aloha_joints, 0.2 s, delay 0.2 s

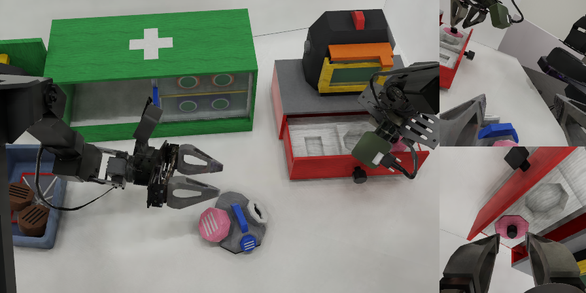R joints 7 14 33 -31 35 -101, 385 -304 95, 24 -25 -94, 72 69 0, 35. L joints -7 38 33 -88 89 135, 283 39 143, -19 -98 -5, -88 15 45, 69. Camera -104 59 826, 55 -4 -83, -7 -100 0
[-0.129, 0.670, 0.576, -1.530, 1.545, 2.352, 0.99, 0.125, 0.250, 0.568, -0.542, 0.604, -1.767, 0.50]

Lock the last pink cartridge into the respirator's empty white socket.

[-0.129, 0.670, 0.576, -1.530, 1.545, 2.352, 1.00, 0.099, 0.291, 0.569, -0.576, 0.557, -1.736, 0.52]
